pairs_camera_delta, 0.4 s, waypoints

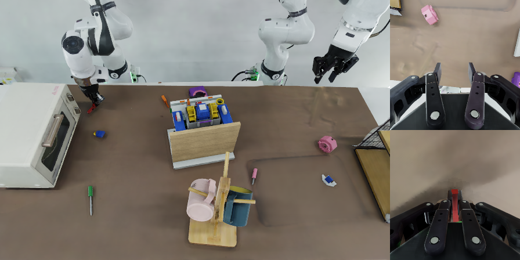R -458 -125 1124, -13 49 86, 83 53 -18, 10. L 443 -174 836, -2 58 82, -99 10 -9, 48. Camera 884, 2 -58 -81

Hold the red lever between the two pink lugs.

R: position x=+13 y=-33 z=-51 rotation rx=-2.9 ry=+0.2 rz=+6.9 grip=-10 | L: position x=+0 y=+0 z=+0 grip=-1
